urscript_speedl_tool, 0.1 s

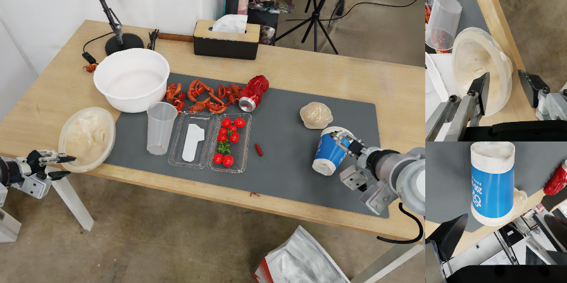R 341 645 461, -7 64 76, -79 -51 35, 99. L -368 688 424, 44 71 55, -45 71 -55, 39. Camera 749, 0 81 59, 100 0 0

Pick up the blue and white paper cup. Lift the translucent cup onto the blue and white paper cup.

speedl(in_tool([0.000, 0.000, 0.000, 0.00, 0.00, 0.00]), a=5) # right
rq_move(0) # right
speedl(in_tool([0.006, 0.003, -0.172, 0.00, 0.00, 0.00]), a=5) # left
rq_move(151) # left
